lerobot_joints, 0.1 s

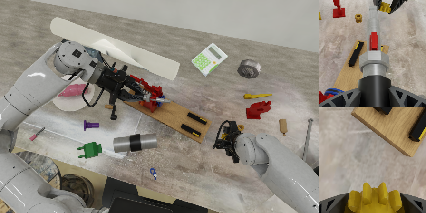R joints 67 -28 -76 -127 26 21 43, 384 -238 109, 34 16 -93, 88 29 37, 45. L joints -16 -26 8 -93 -62 22 -69, 420 117 251, 0 -79 -62, -100 0 0, 26. Camera 105 -29 965, 38 9 -92, 23 -97 0
{"right_j1.pos": 67.4, "right_j2.pos": -27.9, "right_j3.pos": -76.5, "right_j4.pos": -126.6, "right_j5.pos": 26.3, "right_j6.pos": 20.6, "right_j7.pos": 42.7, "right_grip.pos": 51, "left_j1.pos": -15.7, "left_j2.pos": -26.2, "left_j3.pos": 7.8, "left_j4.pos": -93.3, "left_j5.pos": -61.6, "left_j6.pos": 21.7, "left_j7.pos": -69.4, "left_grip.pos": 29}

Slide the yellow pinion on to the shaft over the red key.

{"right_j1.pos": 73.4, "right_j2.pos": -21.2, "right_j3.pos": -80.9, "right_j4.pos": -129.3, "right_j5.pos": 15.4, "right_j6.pos": 9.1, "right_j7.pos": 37.8, "right_grip.pos": 0, "left_j1.pos": -15.7, "left_j2.pos": -26.3, "left_j3.pos": 7.8, "left_j4.pos": -93.3, "left_j5.pos": -61.6, "left_j6.pos": 21.7, "left_j7.pos": -69.4, "left_grip.pos": 0}
